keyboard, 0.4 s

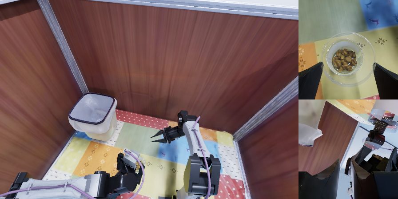R 45 663 312, -79 61 1, 29 39 -87, 18. L -52 713 196, 42 49 77, 89 -4 -46, 85. Camera 871, 2 74 67, 100 -3 0

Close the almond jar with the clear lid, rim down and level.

R> s1 L> x40
